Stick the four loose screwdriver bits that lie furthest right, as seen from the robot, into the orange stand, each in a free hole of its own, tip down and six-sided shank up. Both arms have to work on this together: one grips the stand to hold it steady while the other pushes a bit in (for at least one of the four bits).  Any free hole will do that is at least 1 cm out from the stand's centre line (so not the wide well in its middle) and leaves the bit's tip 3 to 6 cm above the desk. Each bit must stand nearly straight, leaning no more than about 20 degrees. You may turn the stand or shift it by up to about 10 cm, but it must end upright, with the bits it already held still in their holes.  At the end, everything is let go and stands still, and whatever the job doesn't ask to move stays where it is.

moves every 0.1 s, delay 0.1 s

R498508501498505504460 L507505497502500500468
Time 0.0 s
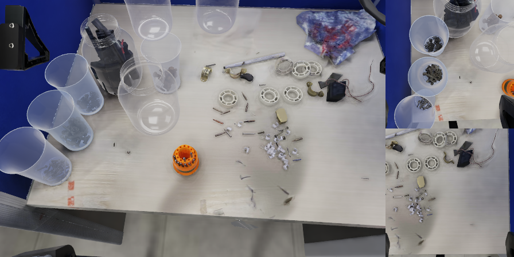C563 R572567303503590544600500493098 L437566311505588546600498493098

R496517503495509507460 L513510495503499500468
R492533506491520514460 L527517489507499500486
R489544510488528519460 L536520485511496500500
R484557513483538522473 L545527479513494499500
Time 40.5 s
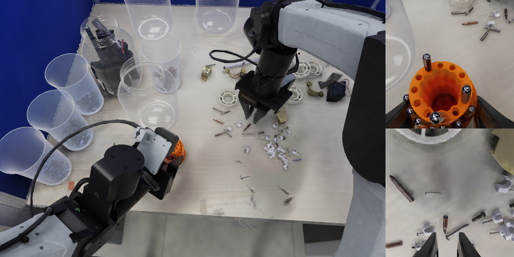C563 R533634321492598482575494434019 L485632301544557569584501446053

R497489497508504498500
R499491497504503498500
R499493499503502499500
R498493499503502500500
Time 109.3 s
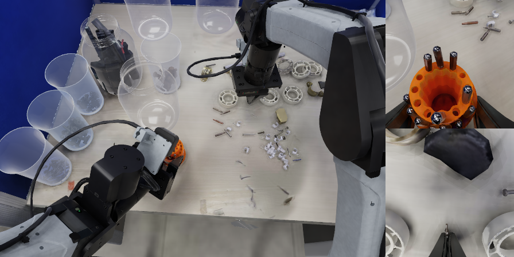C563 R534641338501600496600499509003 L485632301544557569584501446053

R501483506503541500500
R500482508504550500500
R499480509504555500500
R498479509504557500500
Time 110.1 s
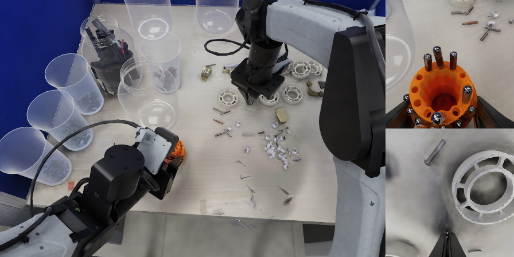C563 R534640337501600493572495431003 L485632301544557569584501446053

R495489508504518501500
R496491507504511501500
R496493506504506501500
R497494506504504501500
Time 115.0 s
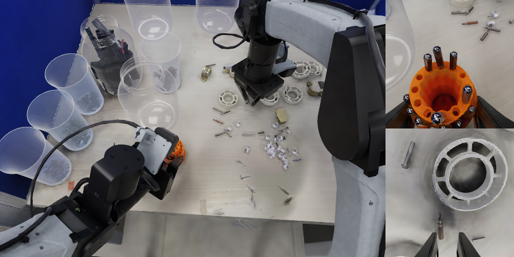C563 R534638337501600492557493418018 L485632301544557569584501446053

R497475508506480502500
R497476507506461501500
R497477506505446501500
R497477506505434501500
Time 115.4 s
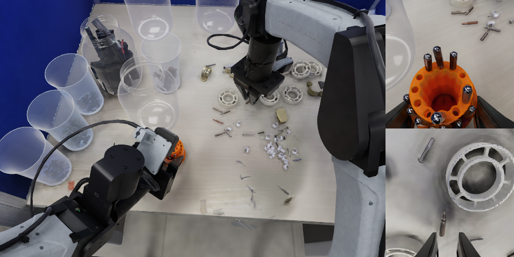C563 R534638337502600492573493432018 L485632301544557569584501446053

R498477506505428501500
R499478505505425500500
R500478505505424499500
R500478505504423499500
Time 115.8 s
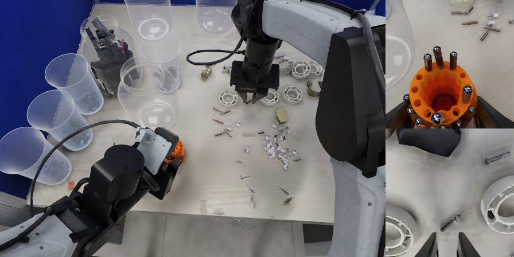C563 R533638337503600492598496483018 L485632301544557569584501446053

R500477504504422499500
R500477505504422499500
R500477504504422499500
R500476505504422499500
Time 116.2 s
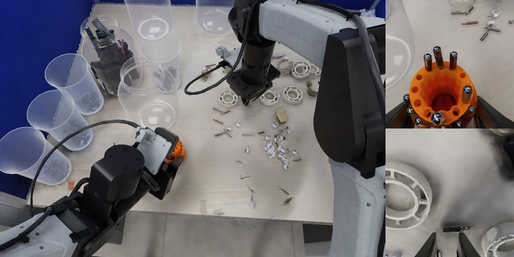C563 R533639337506600494579499561018 L485632301544557569584501446053

R500475505504423499500
R499474505503423499500
R498474504503422498500
R498475504503428498500
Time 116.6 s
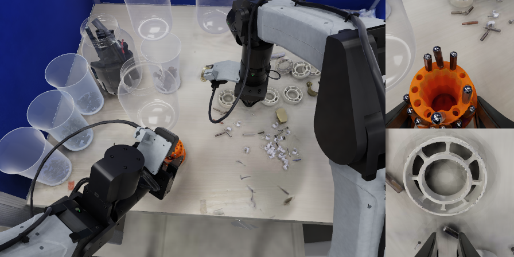C563 R533639337509600497517502599018 L485632301544557569584501446053

R499475504502433498500
R500475505503447499500
R500475505504459500500
R499475505504474500500
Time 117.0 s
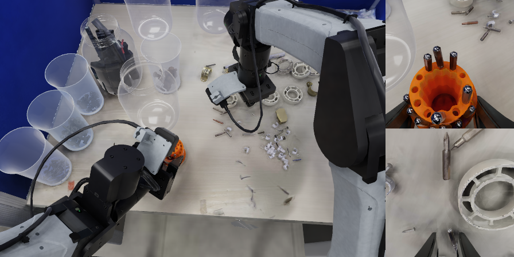C563 R532639337510600499462505592018 L485632301544557569584501446053

R499475504505485500500
R499474505506492501500
R499474505506495501500
R499475505506497501500
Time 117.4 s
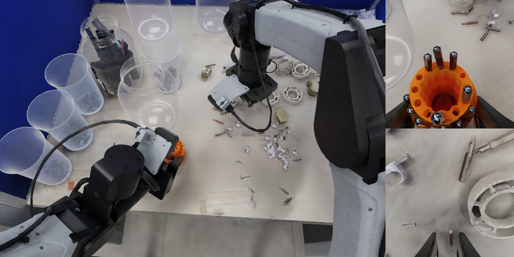C563 R532639337510600499445506583018 L485632301544557569584501446053

R500475505506498501500
R500478504505498501500
R500487502
R500495501
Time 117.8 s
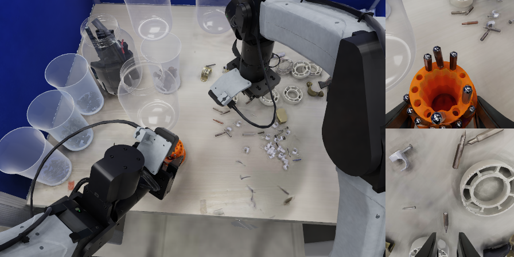C563 R532634338509600505442501582018 L485632301544557569584501446053

hold
hold
R503504497
R506509493500499500500
R506512491
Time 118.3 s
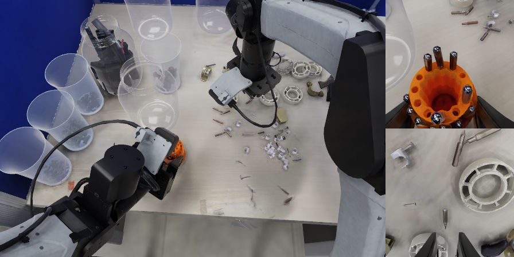C563 R532633338509599505442501581018 L485632301544557569584501446053

R505512494
R504511498
R504511499
R504512500
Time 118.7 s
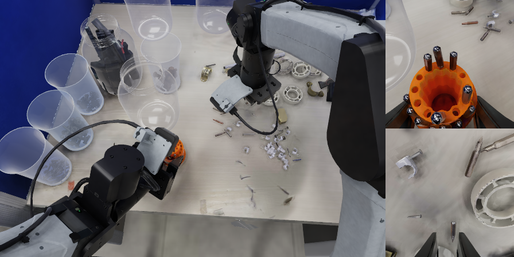C563 R533637336509599505441501580018 L485632301544557569584501446053

R504513501
R503514501
R503516501
R504517499497501499500
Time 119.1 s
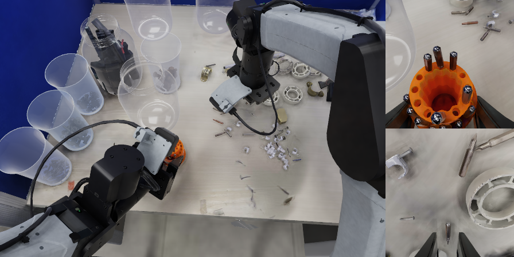C563 R532638337508599508440499580018 L485632301544557569584501446053

R504516498497501499500
R504516498496501499500
R504517498496501499500
R504516498496501499500
R504516498496501499500
R503513498
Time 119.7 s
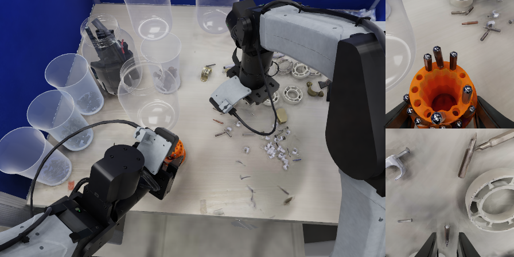C563 R532638337508599507440499580018 L485632301544557569584501446053

R502507500
R501503500
R501503500
R501503500
R501503500
R501503500
R501503500
R501503500
R501503500
R501503500
R501503500
R501503500500500500494
R501503500500500500494
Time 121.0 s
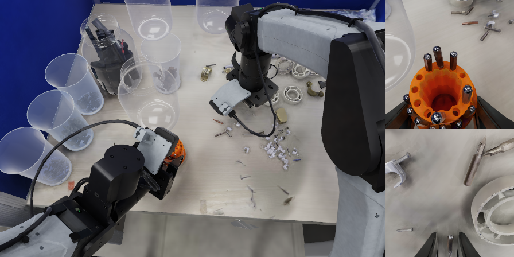C563 R532641337509599505440501580017 L485632301544557569584501446053

R501503499499500500491
R502503497499500500493
R502503496498500500495
R503503496
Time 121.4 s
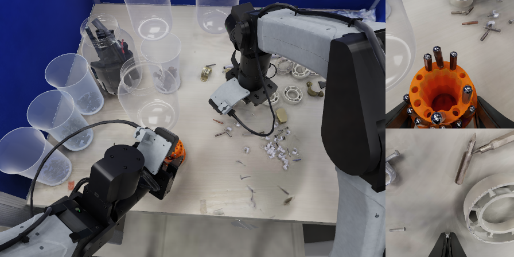C563 R532641338508599507440499580004 L485632301544557569584501446053

R503503496
R502503497
R502503497
R502503497499501499504
R502503497
R502503497
R502503496
R502503496
R502503496
R502503496
R502503496
R502503496
R502503496
R502503496
R502503496
R502503496
R502503496498500499514
R502503496498500499514
R501503498499501500508
R499503500
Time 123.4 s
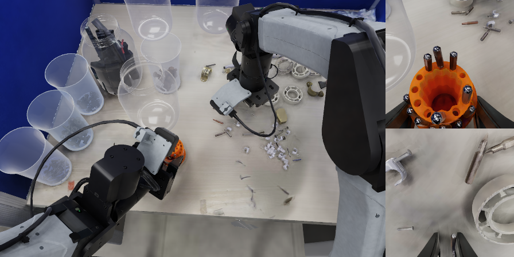C563 R533641337509599505440501580016 L485632301544557569584501446053

R499503500
R499503500
R498500502
R497497504
R498496505
R499495507
R499495507
R500496508
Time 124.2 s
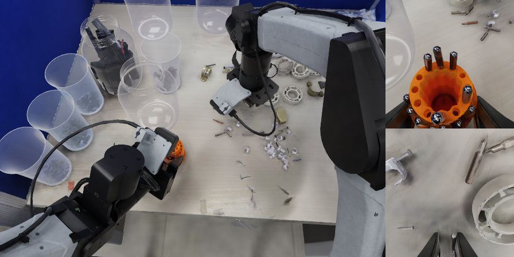C563 R533641337509600504440502580016 L485632301544557569584501446053

R500498507
R500499507
R500501506
R500503506
R500503505
R500503505
R500503505
R500503505
R500503505
R500503505
R500503505
R500503505
R500503505
R500503505
R500503505
R500503505
R500503505
R500498506
R500493506
R500490506
R500488507
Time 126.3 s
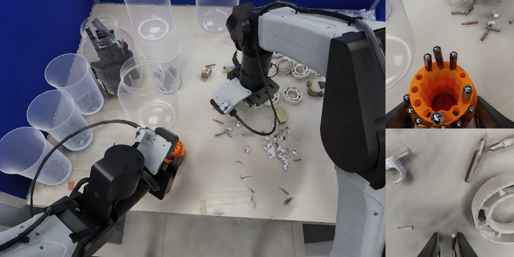C563 R533641337509600504440502580016 L485632301544557569584501446053

R499487507
R499487508
R498487508503500501500
R497487508504500501500
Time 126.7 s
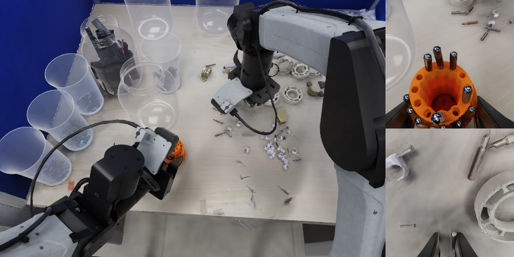C563 R534641337509600502441503580016 L485632301544557569584501446053

R497489508504500501500
R497491508504500501500
R497493508504500501500
R497495508504500501500
R498497507503500501500
R498498507503500501500
R498501506503500501500
R498503506503500501500
R498503506
R498503506
R498503506
R498503506
R498503505
R498503505
R498503505
R498503505
R498503505
R498503505
R498503505
R498503505
R498503505
R498503505502500500494
R498503505502500500494
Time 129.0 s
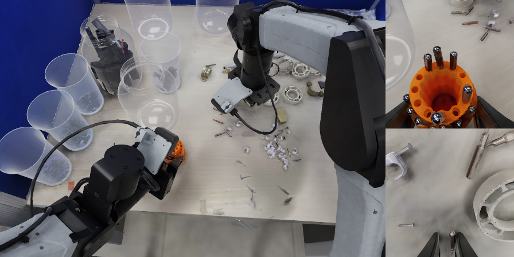C563 R534641337509600503441503580014 L485632301544557569584501446053

R498503504502500500493
R499502502501500500494
R500503500
R500502499
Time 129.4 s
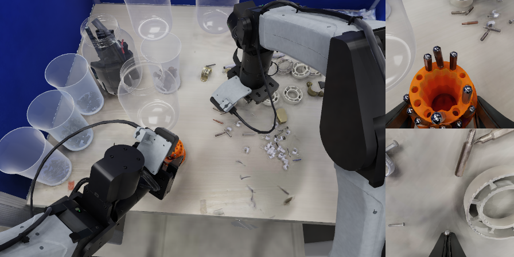C563 R533641339507600505441500580003 L485632301544557569584501446053

R500502499
R500502499
R500502499500500500504
R500502499
R500502499
R500502499
R500502499
R500502499
R500502499
R500502499
R500502499
R500502499
R500502499
R500502499
R500502499
R500500499
R500497499
R500492499
R500487499
R500479499
R499471501
R497461503508508506500
R495454506517516512500
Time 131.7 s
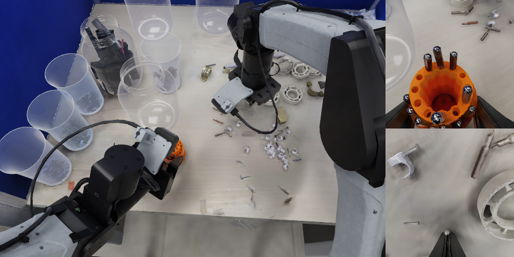C563 R534640337509600501441504581003 L485632301544557569584501446053

R490443495523527522500
R485431485527535530500
R475436473525538539500
R468448464521539546500
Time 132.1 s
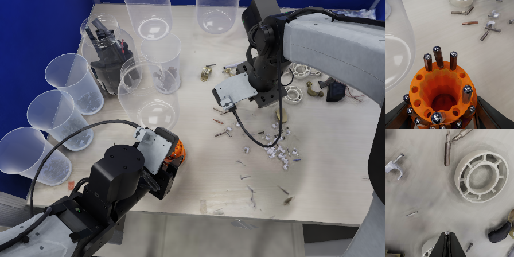C563 R532630335495597526464474590003 L485632301544557569584501446053

R462464455513536552500
R458473451508532557500
R453475449503526561500
R452476446499520563500
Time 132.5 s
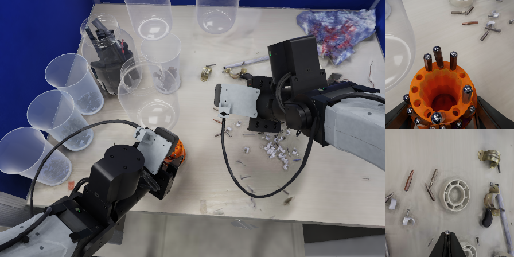C563 R525623324467577555517447583003 L485632301544557569584501446053

R455478448494513562500
R458481449490507559500
R461484455486501554500
R463486459485497549500
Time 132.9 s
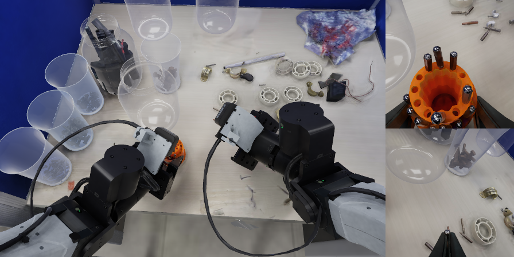C563 R512619311439543567556464574003 L485632301544557569584501446053

R464492468484495538500
R465500474483493528500
R467498485488495517500
R470496493492498510500
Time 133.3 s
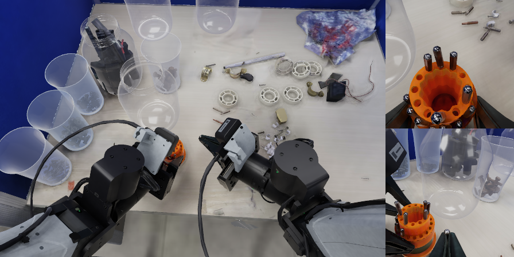C563 R501618302424524561561494579003 L485632301544557569584501446053

R477490501497500506500
R481483508501501506500
R486480510503501506500
R489480507504500505500
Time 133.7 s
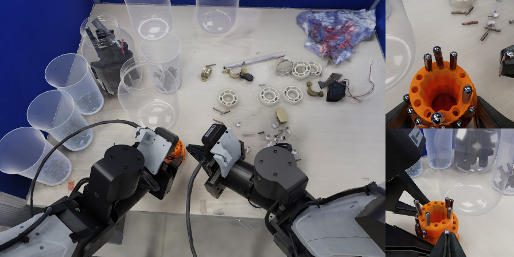C563 R496622300423527558561502580003 L485632301544557569584501446053

R490480506504500505500
R490479505504499505500
R490479505504499505500
R490479505505499505500
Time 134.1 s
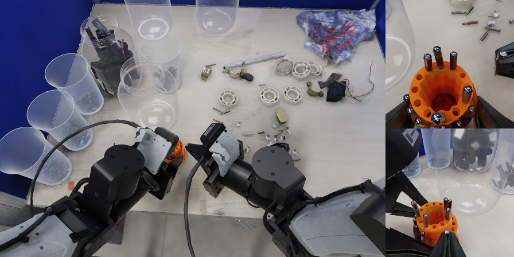C563 R495622300423526559561502579003 L485632301544557569584501446053

R493482503504499505500
R496486502503499504500
R498489501502500503500
R499493501
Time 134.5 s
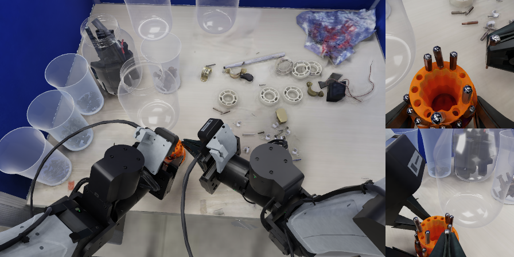C563 R494619301422523559561502579003 L485632301544557569584501446053

R499496500
R500499500
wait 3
R497500502
R494499503
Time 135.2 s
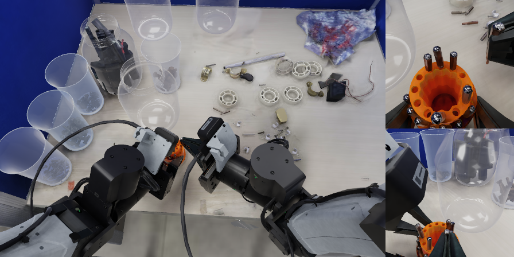C563 R493617301422521559561502579003 L485632301544557569584501446053

R493500504
R494504503
R496511502
R498516500497500497500
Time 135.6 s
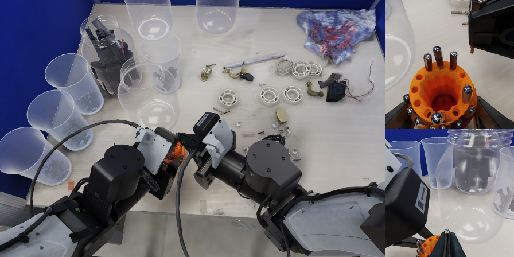C563 R491614303421518559560501580003 L485632301544557569584501446053

R500519500497500497500
R500517499498500498500
R501517499498500498500
R501518498497500497500
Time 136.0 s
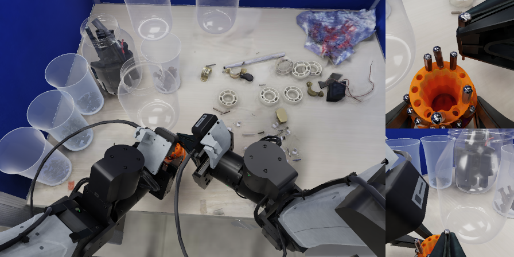C563 R490616303421517559560501580003 L485632301544557569584501446053

R501518498497500497500
R501518498497500497500
R501518498497500497500
R501517498497500497500
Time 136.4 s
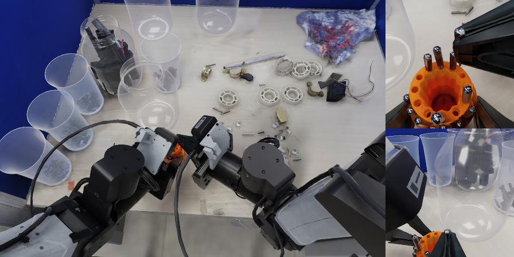C563 R490618303422517559561501580003 L485632301544557569584501446053

R501515498497500497500
R501513498497500497500
R501512498497500497500
R501511498498500498500
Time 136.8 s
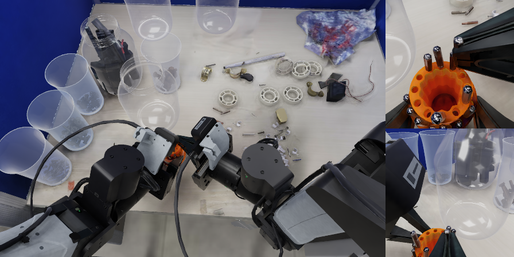C563 R490619303422518559561501580003 L485632301544557569584501446053

R501511498498500498500
R501510498498500498500
R501507498
R501507498
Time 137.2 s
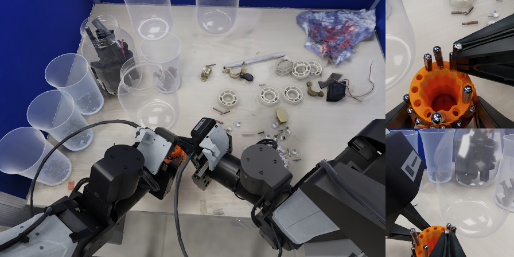C563 R490620303422519559561501579003 L485632301544557569584501446053

R501507498
R501507498
R501506498
R501506498
R501506498
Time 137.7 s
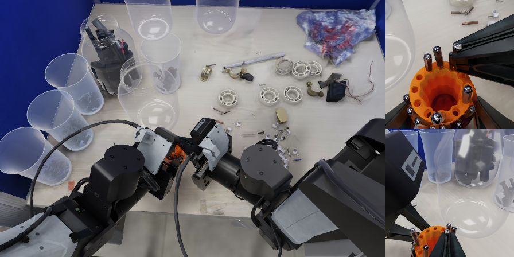C563 R490620303422518560561501579003 L485632301544557569584501446053

R501506498
R501506498
R501505498
R501505498
R501505498
R501504498
R501504498
R501504498
R501504498
R501504498
R501504498
R501504498
R501504498
R502504499
R502500498
R502497498
R502494499
R503491498
R502490499
R502488500
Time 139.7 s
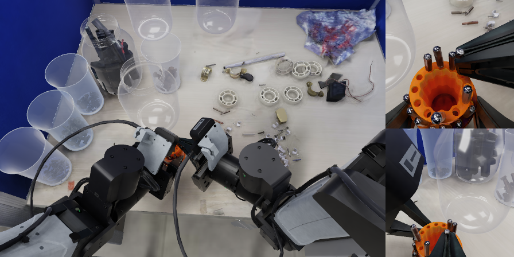C563 R491622303422523559561503579003 L485632301544557569584501446053

R501481501504500503500
R501481502504500503500
R500481502505500504500
R500481502505500504500
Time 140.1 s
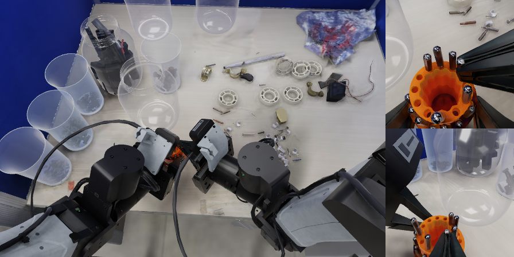C563 R491623302423526558561503579003 L485632301545557569584500445053

R500482502505500504500
R500482502505500504500
R500482502505500504500
R500485502504500503500
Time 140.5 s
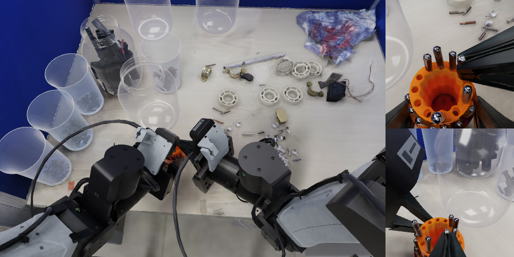C563 R491621302423525558561503579003 L485632301545557569584500445053

R500490502503500502500
R500494501
R499497501
hold
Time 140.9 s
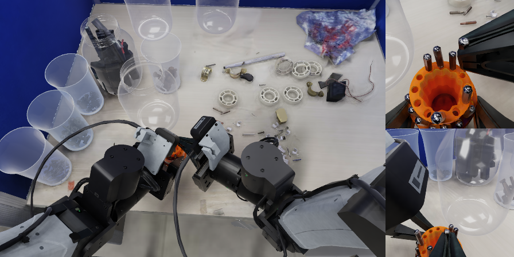C563 R491619302422522559561502579003 L485632301545557569584500445053

hold
hold
hold
hold
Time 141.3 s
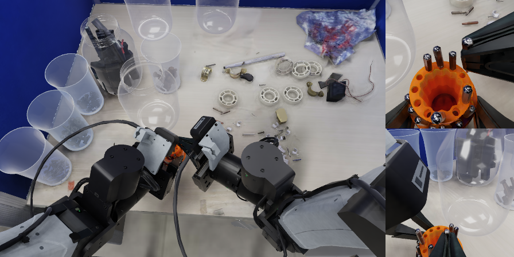C563 R491619302422522559561502580003 L485632301544557569584500446053

R499500501
R499502501
R499504501
R500508500
R500511500
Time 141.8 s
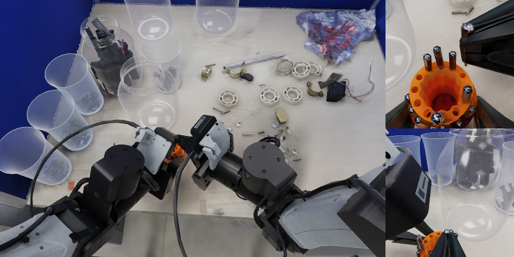C563 R490617303422519559560501580003 L485632301544557570584501446053

R500512500
R500513500
R501514500
R501514500497500498500
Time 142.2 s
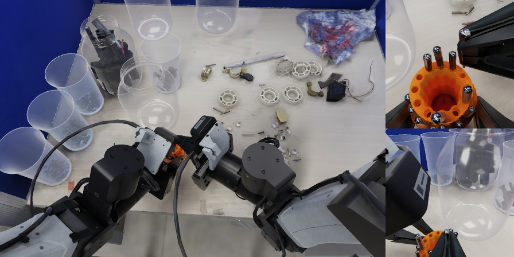C563 R490618303422519559560501580003 L485632301544557570584501446053

R501514500497500498500
R500514499
R500514499
R501513499497500498500
